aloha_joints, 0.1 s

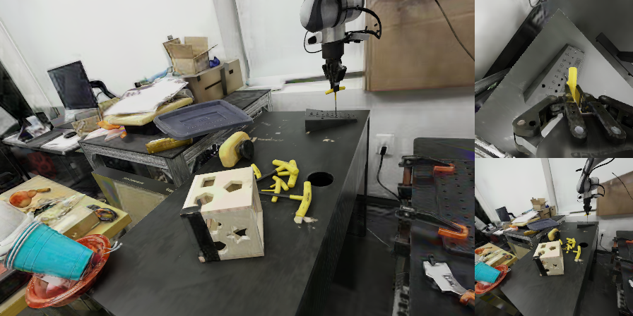R joints -29 29 -18 -108 12 137 -94, 440 -452 139, -2 -1 -100, -65 76 0, 13. Camera 236 539 440, 53 -71 -47, -85 -48 -22
[-0.500, 0.511, -0.312, -1.893, 0.204, 2.383, -1.648, 0.14]

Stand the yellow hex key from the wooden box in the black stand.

[-0.504, 0.530, -0.306, -1.892, 0.213, 2.398, -1.654, 0.00]
